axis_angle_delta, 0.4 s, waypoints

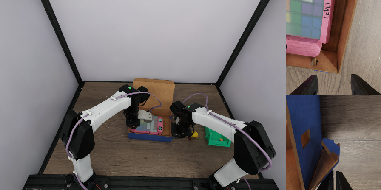R 234 -147 70, -1 9 -100, -7 -99 -9, 2. L 263 94 146, 1 -2 -100, -99 -10 0, 34. Camera -130 48 804, 68 0 -73, 2 -100 1

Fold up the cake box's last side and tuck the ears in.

right position: 2.0 0.1 4.2; rotation: -0.75 -0.66 -0.01 5.4; gripper: 3.2
left position: -1.8 -2.5 -1.5; rotation: 0.22 -0.02 -0.98 9.0; gripper: 3.4
